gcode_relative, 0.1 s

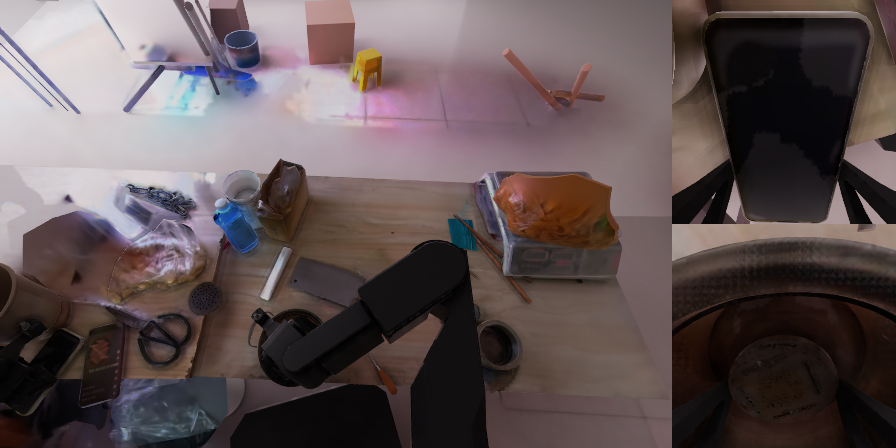R 420 -48 50, 1 0 -100, 60 -80 1, 78. L 507 516 49, -1 1 -100, -58 -82 0, 77. Base. Camera 354 -120 745, 46 -12 -88, -24 -97 1

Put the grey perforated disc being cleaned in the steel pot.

T1 G91 G1 X-0.2 Y-0.2 Z-1.2 A0.0 B0.0 C0.0 S59.7
T2 G91 G1 X0.0 Y0.0 Z0.0 A0.0 B0.0 C0.0 S59.6
